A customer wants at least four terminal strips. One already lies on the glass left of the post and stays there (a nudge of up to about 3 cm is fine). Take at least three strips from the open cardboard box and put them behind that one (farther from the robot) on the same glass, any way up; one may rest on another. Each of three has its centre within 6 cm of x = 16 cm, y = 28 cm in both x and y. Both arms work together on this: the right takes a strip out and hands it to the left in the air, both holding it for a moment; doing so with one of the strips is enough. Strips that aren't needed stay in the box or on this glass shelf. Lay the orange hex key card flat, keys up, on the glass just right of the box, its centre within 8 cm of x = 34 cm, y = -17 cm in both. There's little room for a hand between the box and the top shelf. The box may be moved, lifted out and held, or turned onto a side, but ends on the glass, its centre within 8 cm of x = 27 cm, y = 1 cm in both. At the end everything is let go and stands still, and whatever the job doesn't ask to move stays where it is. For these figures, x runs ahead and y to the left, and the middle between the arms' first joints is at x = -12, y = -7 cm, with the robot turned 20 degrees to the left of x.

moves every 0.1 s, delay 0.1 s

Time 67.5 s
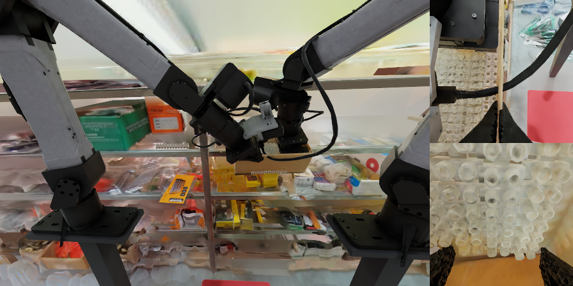C522 R551557366519588544497456590081 L527552344567570525501533406003

R485501501495493519500
R481500501495492521500
R480500501495492520500
R481499501496493517500
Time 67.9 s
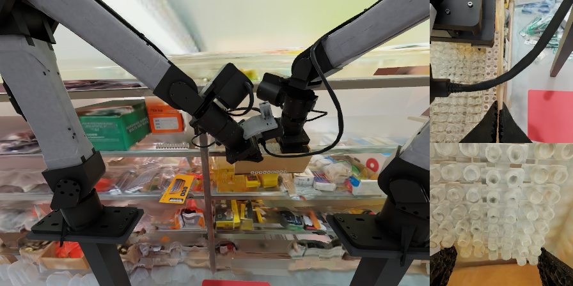C522 R550558366506591540498460592078 L527552344567570526501533406003

R485498501498495513500
R487498501499496510500 L502499499
R488497501499498509460 L502499499
R489497501499498508460 L502499499
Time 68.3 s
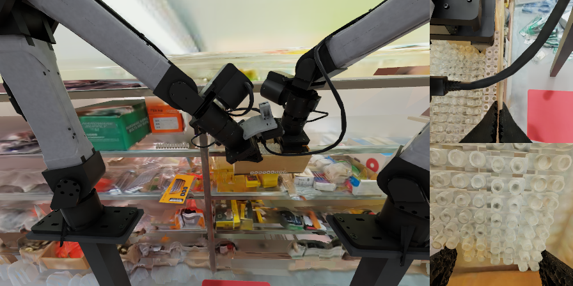C522 R548559366499592538497462592070 L527552344567570525501533406003

R490497500499498507460 L502498501
R490497500499499507460 L502498500
R491497500499499507460 L502498500
R491497500499499507490 L502498500
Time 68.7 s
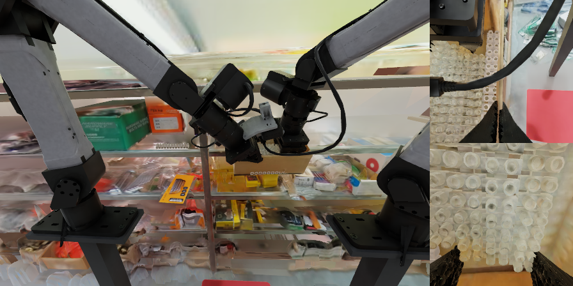C522 R548559367499592538497462592062 L527552344567570525501533405003

R491497500499499507490 L502498501
R492496499499499507490 L502498501
R493495499498499507490 L502498500
R496491498498499507490 L502498500
R498487496497499507490 L502498500
R500481494497501506490 L502498501
R501476491495502505490
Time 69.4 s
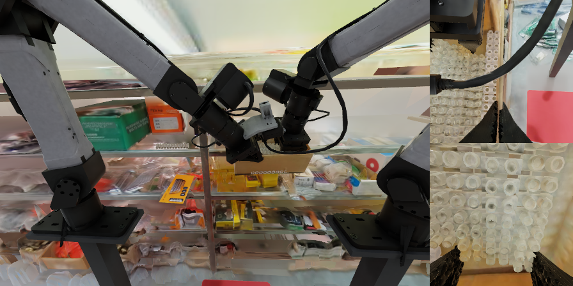C522 R548558366496593538498462593062 L527552344568569525501533406003

R499471490494504504490
R499469488494506504490 L498503500
R499474488494506504490 L497506500500499503498
R500479489495506504490 L496507500500499504498
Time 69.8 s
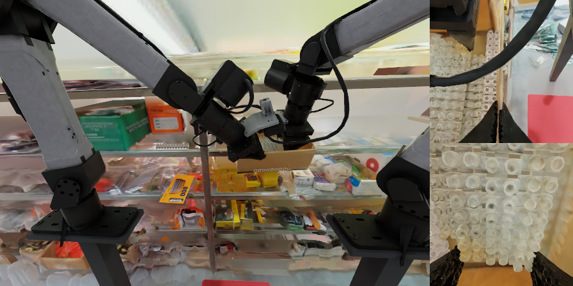C522 R549552365497594534500466594062 L528550344570567525502533406003

R499484492496505504490 L496507501500499504498
R497486496498504505490 L496507502500499504498
R495486498500504505490 L496507502500499504498
R494486500501503505490 L496507501500499504498
